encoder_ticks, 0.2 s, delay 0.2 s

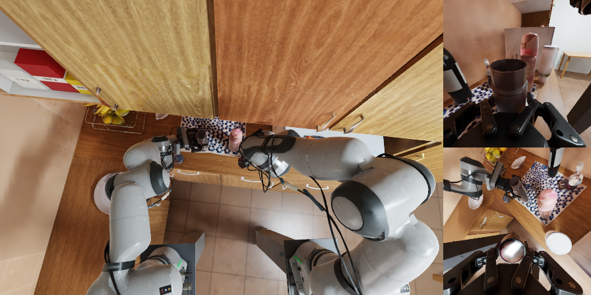R joints 0 32 25 -135 55 166 -69, 433 -55 346, -3 43 -90, 57 -73 -37, 59. L joints 10 95 -6 -63 -82 116 154, 623 143 130, 22 -91 -35, -97 -23 0, 77. Camera 204 63 1457, 26 -1 -96, -3 -100 0
2047,2410,2332,508,2674,3932,1265,59,2162,3126,1979,1336,1118,3363,3804,77

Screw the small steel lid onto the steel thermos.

2047,2410,2332,509,2674,3932,1265,19,2162,3128,1979,1339,1118,3363,3802,19
